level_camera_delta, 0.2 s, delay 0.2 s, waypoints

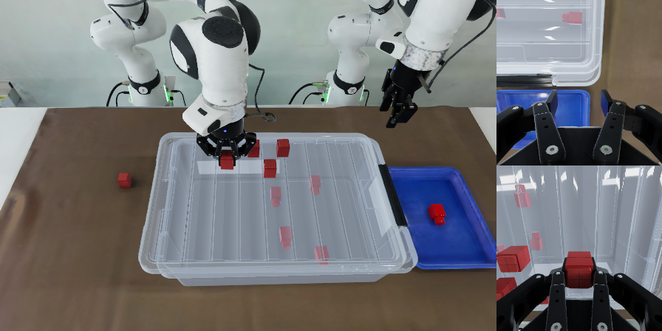R -35 646 491, -1 100 -2, -100 -1 0, 31. L 365 582 589, 0 100 0, -2 0 100, 56. Camera 886, 2 80 59, 100 -3 0

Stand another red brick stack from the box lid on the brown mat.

R416499512502497499469 L500500499500501500499
